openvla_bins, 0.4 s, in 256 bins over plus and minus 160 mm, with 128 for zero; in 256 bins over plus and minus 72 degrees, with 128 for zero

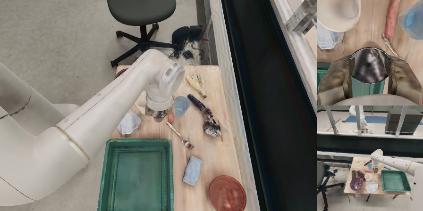R 0 30 705, -1 46 89, 100 -6 4, 87. Camera 792, 1 -45 -89

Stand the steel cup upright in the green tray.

110 148 116 128 135 142 78
